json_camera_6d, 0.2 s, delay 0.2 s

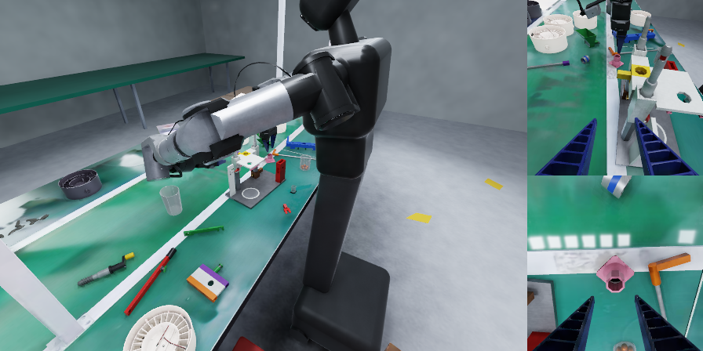R 32 -142 1226, 0 83 56, 50 -49 72, 49. L -176 -63 937, 54 -10 84, 84 19 -51, 46. Camera 644, 0 -83 -56
{"right": {"position": [0.032, -0.142, 1.226], "rotation": [-0.866, -0.284, 0.412, 0.501, -0.486, 0.716], "gripper": 0.049}, "left": {"position": [-0.176, -0.063, 0.937], "rotation": [0.108, -0.977, -0.185, 0.837, 0.190, -0.513], "gripper": 0.046}}

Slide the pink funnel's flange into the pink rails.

{"right": {"position": [0.035, -0.122, 1.240], "rotation": [-0.867, -0.282, 0.412, 0.499, -0.487, 0.717], "gripper": 0.050}, "left": {"position": [-0.175, -0.063, 0.937], "rotation": [0.110, -0.977, -0.184, 0.837, 0.191, -0.512], "gripper": 0.046}}
